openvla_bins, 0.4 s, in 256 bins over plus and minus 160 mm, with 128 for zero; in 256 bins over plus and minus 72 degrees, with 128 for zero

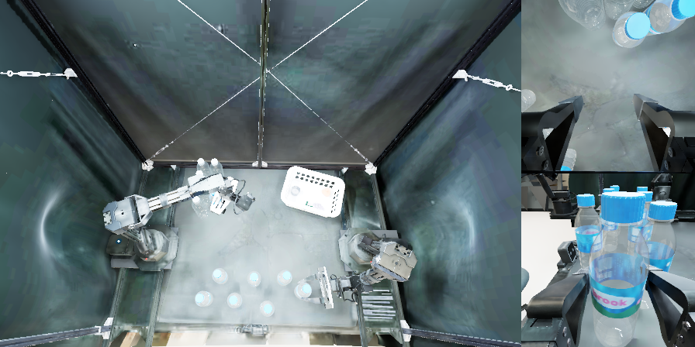R 161 464 1045, -99 11 -5, -12 -90 42, 50. L -145 123 1094, -2 45 89, 41 -81 42, 58. Camera 1252, 2 -45 -90

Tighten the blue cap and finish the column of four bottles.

129 87 148 128 133 139 115 143 142 121 128 124 122 235
